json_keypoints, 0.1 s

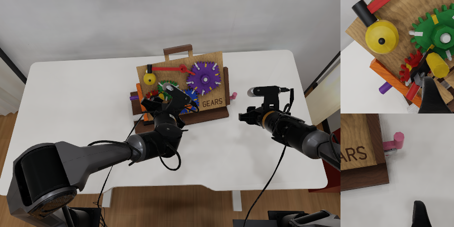R 337 -240 173, 58 3 -81, 4 -100 -1, 39. L 347 61 218, 75 15 -64, -31 -78 -55, 35. Camera 14 -10 873, 41 6 -91, 2 -100 -6
{"right": {"points": [267.1, -244.4, 270.7, 335.6, -211.1, 173.4, 337.8, -269.8, 172.6]}, "left": {"points": [256.1, 43.0, 294.6, 338.1, 39.8, 202.8, 355.1, 82.1, 232.8]}}

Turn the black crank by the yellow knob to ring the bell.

{"right": {"points": [261.7, -251.8, 265.4, 329.4, -223.2, 165.9, 328.4, -283.0, 166.0]}, "left": {"points": [256.1, 42.8, 294.7, 338.0, 39.8, 203.0, 355.0, 82.0, 232.8]}}
